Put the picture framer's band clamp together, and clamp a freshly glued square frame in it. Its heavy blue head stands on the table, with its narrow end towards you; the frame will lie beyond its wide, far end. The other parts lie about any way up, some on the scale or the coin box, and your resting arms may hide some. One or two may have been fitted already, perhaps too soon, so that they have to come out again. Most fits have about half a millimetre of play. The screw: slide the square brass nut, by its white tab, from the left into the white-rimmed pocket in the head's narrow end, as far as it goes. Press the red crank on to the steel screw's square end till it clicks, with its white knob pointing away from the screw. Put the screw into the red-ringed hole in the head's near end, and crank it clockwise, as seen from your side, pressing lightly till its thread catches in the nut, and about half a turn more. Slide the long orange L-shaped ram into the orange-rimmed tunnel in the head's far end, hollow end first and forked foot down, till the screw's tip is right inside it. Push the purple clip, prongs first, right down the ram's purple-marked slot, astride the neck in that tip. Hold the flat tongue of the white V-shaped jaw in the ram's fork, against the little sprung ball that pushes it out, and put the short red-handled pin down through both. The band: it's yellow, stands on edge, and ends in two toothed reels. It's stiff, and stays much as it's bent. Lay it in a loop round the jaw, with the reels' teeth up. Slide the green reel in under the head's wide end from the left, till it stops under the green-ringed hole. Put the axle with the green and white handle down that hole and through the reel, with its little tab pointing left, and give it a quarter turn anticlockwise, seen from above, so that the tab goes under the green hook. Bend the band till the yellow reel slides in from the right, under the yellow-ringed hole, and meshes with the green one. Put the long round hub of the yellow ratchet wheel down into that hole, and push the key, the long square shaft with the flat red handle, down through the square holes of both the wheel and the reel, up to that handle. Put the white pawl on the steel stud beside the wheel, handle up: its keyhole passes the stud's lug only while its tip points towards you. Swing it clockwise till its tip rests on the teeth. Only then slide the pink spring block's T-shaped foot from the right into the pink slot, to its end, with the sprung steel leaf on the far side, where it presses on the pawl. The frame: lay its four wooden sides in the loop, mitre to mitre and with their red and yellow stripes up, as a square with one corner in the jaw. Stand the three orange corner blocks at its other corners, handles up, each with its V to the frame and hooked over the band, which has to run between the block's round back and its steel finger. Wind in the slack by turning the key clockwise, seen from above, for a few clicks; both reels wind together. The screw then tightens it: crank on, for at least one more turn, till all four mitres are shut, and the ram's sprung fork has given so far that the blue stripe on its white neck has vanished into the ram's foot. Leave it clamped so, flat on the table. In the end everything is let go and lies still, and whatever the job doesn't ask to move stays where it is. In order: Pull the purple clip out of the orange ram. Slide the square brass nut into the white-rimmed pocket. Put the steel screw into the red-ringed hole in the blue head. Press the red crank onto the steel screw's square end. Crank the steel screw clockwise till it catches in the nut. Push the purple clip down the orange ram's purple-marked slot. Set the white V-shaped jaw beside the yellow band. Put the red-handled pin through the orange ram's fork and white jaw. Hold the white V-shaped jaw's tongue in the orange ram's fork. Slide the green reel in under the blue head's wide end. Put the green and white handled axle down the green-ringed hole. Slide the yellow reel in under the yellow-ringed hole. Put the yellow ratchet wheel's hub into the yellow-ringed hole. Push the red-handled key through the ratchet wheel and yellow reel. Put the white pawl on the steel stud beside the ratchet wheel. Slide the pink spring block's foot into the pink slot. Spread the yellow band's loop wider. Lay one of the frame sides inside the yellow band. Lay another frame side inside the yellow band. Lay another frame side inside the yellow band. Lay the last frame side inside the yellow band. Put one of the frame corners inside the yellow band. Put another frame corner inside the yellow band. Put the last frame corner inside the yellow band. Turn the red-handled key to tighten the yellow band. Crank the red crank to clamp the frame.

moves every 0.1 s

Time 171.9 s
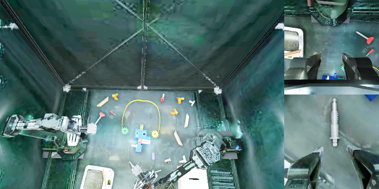C564 R503792257472590533578501563038 L423742308508600501500499600040

R498522507
R497525509501502498500
R497528510502502498500
R497522510501502498500
